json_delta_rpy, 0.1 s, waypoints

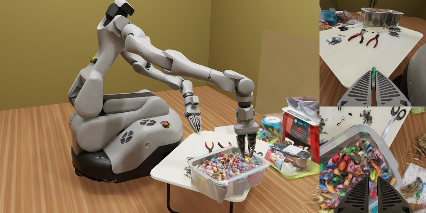R 311 -757 134, 9 -8 -99, 91 -39 12, 23. L 387 -203 19, -18 -78 -60, -98 16 9, 8. Base. Head -54 47. Camera -668 -1881 895, 40 85 -34, 90 -43 0

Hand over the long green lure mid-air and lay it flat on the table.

{"right": {"position": {"x": -0.1, "y": -0.1, "z": 0.1}, "grip": 0.20}, "left": {"position": {"x": -0.4, "y": 0.7, "z": 0.4}, "rotation": {"roll": 0.2, "pitch": 0.1, "yaw": 0.0}, "grip": 0.02}, "base": {"forward": -1.2, "left": -0.2, "turn_left": -0.1}}
